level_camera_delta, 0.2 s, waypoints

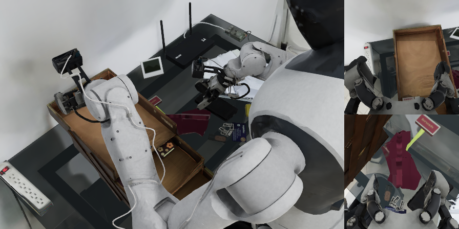R 94 1014 892, -70 71 -9, 4 17 98, 98. L -257 780 710, -50 60 62, 78 1 62, 120. Camera 1137, 0 78 63, 100 0 0

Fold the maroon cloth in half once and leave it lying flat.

R502494492502499501501
